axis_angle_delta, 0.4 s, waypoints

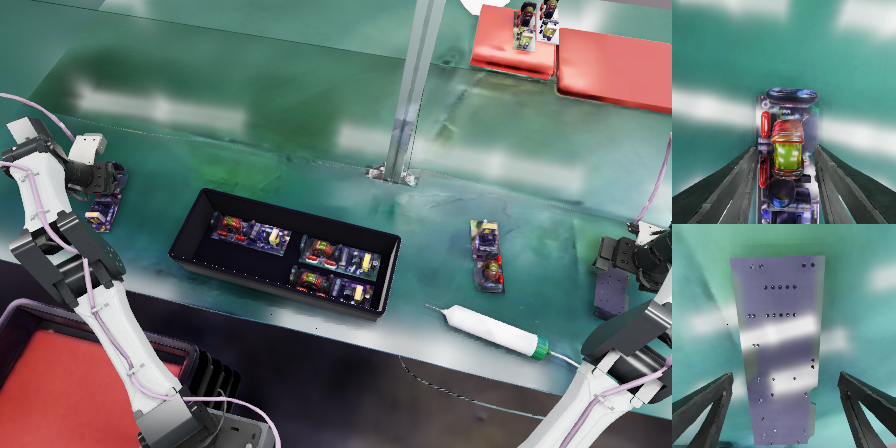R 456 -487 54, 5 -3 -100, -22 -97 1, 88. L 440 652 33, 43 9 -90, 20 -98 -1, 47. Camera 53 4 814, 45 11 -89, 23 -97 0

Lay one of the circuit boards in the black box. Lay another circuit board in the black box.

right position: 0.4 0.3 -1.2; rotation: 0.88 0.17 0.44 1.1; gripper: 8.8
left position: 0.3 0.1 0.3; rotation: 0.66 -0.75 -0.04 0.8; gripper: 4.8
